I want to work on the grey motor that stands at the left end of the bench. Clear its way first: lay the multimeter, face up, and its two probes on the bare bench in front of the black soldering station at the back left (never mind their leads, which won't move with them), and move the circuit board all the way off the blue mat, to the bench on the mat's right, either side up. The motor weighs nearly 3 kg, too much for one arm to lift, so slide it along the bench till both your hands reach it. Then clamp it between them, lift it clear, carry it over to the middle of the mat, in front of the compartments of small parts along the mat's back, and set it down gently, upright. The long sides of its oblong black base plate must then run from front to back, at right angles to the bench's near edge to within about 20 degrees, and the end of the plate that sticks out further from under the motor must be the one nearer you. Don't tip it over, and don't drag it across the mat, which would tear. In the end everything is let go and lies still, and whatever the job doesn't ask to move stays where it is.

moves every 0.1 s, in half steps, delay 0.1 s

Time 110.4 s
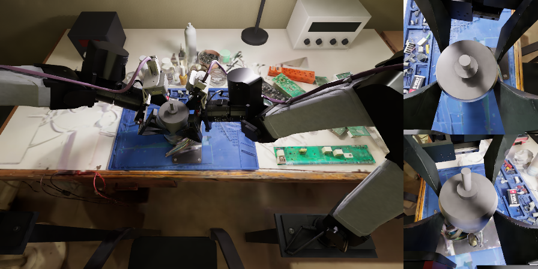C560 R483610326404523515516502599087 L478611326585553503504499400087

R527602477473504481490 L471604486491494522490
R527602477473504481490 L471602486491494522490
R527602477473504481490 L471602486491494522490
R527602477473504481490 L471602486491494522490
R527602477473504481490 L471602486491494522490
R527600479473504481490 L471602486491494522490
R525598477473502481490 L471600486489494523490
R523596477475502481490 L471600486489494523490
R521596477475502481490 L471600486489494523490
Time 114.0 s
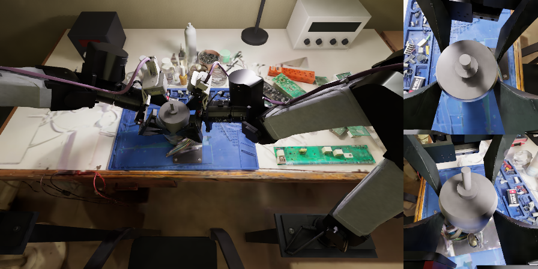C560 R484610326404521515516501599087 L478611326586551503504499400087

R498506500 L492512506502496504490
R498506500 L492512506502496504490
R498506500 L492512504502496504490
R508534492490502491490 L486534499497496510490
R517562485485504485490 L480558493491496516490
R525588479479506481490 L470584490487494521490
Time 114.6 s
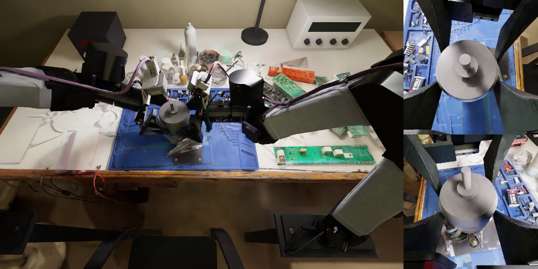C560 R484610326403521515516501599087 L478611326586551503504499400087

R536614472471508474490 L461608488485492527490
R534612472471508474490 L461608486485492527490
R533610474473508473490 L461608486485492527490
R533608474473508475490 L461606486484492529490
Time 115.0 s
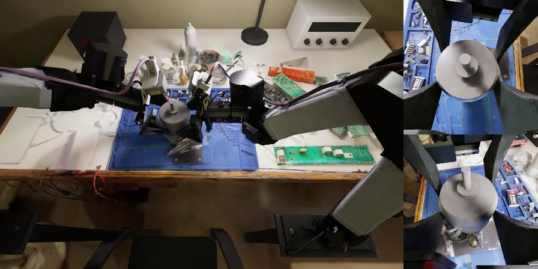C560 R484610326403520515516501599087 L478611326586550503504499400087

R533608474473508475490 L461606488484492529490
R533608474473508473490 L461606488484492529490
R533608474473508473490 L461606488484492529490
R533606474473508473490 L461606488484492529490
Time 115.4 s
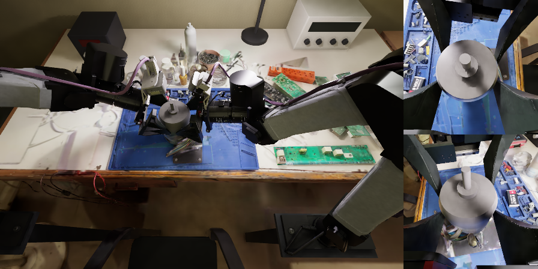C560 R484610326403520515516501599087 L478611326586550503504499400087

R533606474473508473490 L461606488484492529490
R533606474473508473490 L470582490489494521490
R533606474473508473490 L480556495493496516490
R533606474473508473490 L488536497495496510514
R533606474473506473490 L494516502498498504500
R533606474473506473490 L492518500498498506500
R533606474473508473490 L492518500498498506500
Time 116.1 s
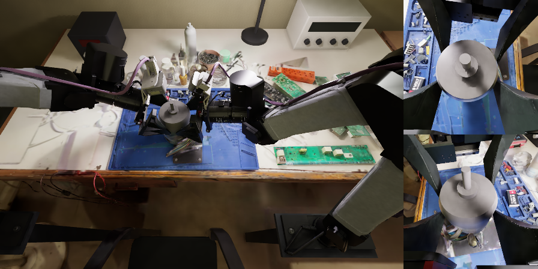C560 R484610326403520515516501599087 L478611326586550503504499400087

R533606474473508473490 L484508499
R533606474473508473490 L474496499
R533606474473508473490 L460486498500500504500
R533606474473508473490 L450470499
R533608474473508473490 L434454504506500496500
R533606474473508473490 L421446510510500495500
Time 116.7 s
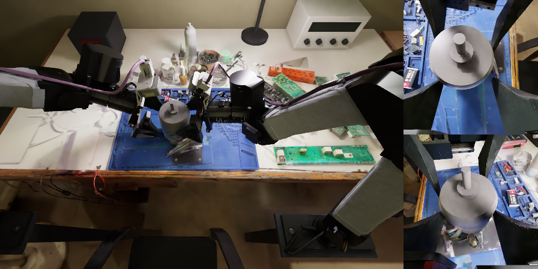C560 R484610326403520515516501599087 L472612324585553500504494400087

R533606474473508473490 L439456511510500495500
R533606474473508473490 L439462509512502495500
R533606474473506473490 L430470504510502499500
R533606474473506473490 L432472506510502499500
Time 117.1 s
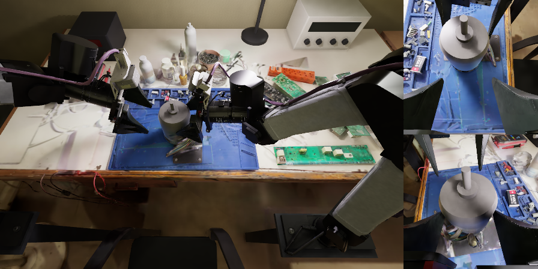C560 R484610326403520515516501599087 L462606324586551501504494400087

R529596478477506477490 L441464511512502497500
R525586481479506479490 L446466507512504497500
R523578483481506481514 L460476506510502499500
R519568485483506483500 L478482507512502499500
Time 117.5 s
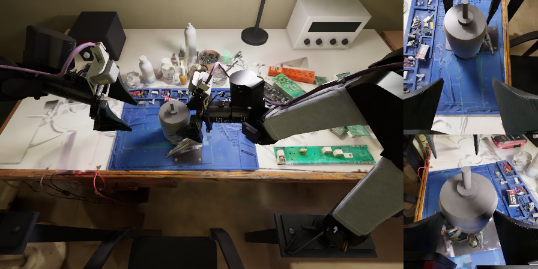C560 R484610326403520515516501599087 L453602324587550501504495400087

R521568485483506483500 L488490505510502499500
R519560485487504483500 L490494505508500500500
R525534487491502487500 L490492505508500500500
R533518488493502490500 L490490507510500501500
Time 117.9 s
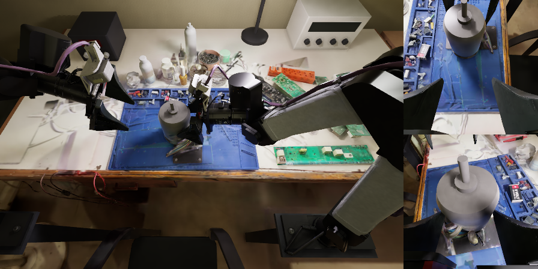C560 R484613326404523515517505598087 L452602324587549500503495400087

R543500484496500494500 L489490509510500501500
R553480485502500498500 L489490509510500501500
R569468488 L489490509510498501500
R579470486506500498500 L489490509508498500500
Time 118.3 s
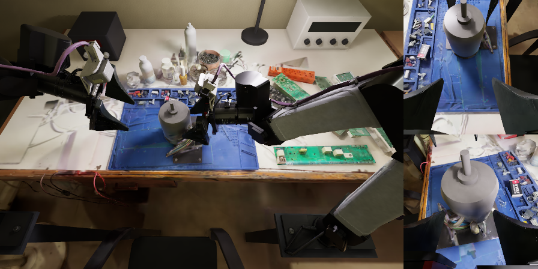C560 R489611324404523514517507598087 L452602324587549500503496400087

R563484487506500498500 L489492509508498500500
R557492485506498496500 L489490509508498500500
R555500483504498494500 L489490509508498500500
R557498485506500496500 L489490509508498500500
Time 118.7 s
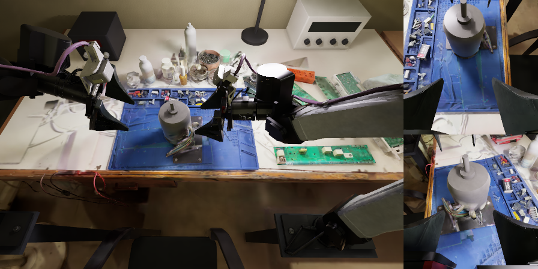C560 R498605324403521515517507598087 L452602324587549500503496400087

R551494487506498496500 L489490509508498500500
R541504484504498494500 L489490509508498500500
R533506486504498494500 L492492508508498500500
R529508488506500496500 L494498506506498500500
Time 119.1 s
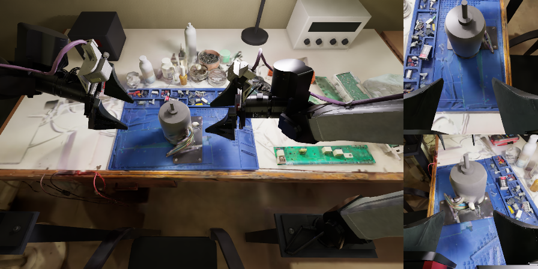C560 R504601323403520515516505599087 L452601324587549501503497400087

R529510490504500496500 L496502504
R529510490504502494500 L496504506
R527506491504500494500 L498500508
R527508489504500494500 L498500508
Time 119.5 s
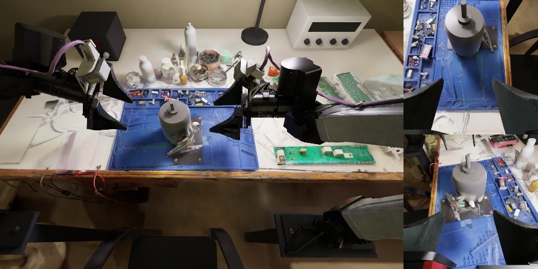C560 R507600322403519514515504599087 L451601324587549501503498400087

R523510491504502496500 L498500508
R518512493504502496500 L498500508
R514518493502502494500 L500500506
R512518495502502494500 L500500506
